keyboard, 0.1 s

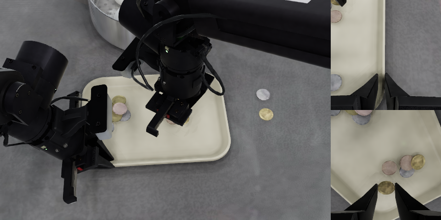R 25 580 369, 1 100 3, 52 -3 86, 23. L -90 598 295, 53 85 3, 7 -1 -100, 9. Camera 620, 0 84 55, 100 0 0

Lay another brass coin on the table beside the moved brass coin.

R> f1 x6 L> x7
